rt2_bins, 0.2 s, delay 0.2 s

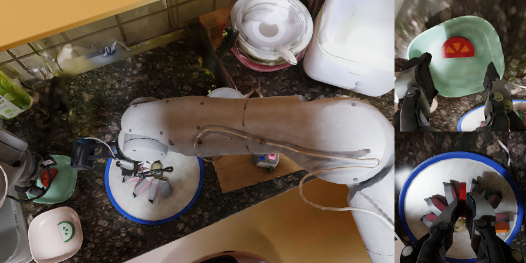R 462 105 87, 11 38 -92, 94 -35 -3, 8. L 515 312 51, 10 9 -99, 71 -71 1, 62. Camera 238 -5 812, 31 -12 -94, -35 -94 0

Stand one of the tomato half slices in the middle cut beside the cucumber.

0 128 128 128 128 128 128 255 128 128 128 127 128 128 123
